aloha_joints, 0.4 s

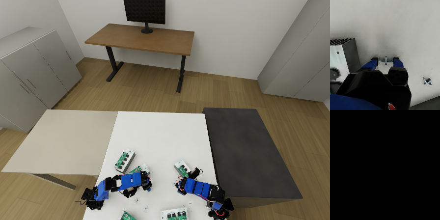R joints 33 7 22 61 -26, 74 -120 15, 0 0 -100, -76 -65 0, 31. L joints -26 35 -20 75 -71, 73 62 14, 0 0 -100, -82 -57 0, 32. Camera -80 -37 876, 64 3 -77, 7 -100 1
[-0.447, 0.605, -0.353, 1.312, -1.244, 0.28, 0.575, 0.128, 0.391, 1.064, -0.453, 0.27]

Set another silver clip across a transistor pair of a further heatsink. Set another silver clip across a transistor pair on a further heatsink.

[-0.447, 0.609, -0.356, 1.312, -1.244, 0.10, 0.576, 0.128, 0.392, 1.062, -0.444, 0.10]
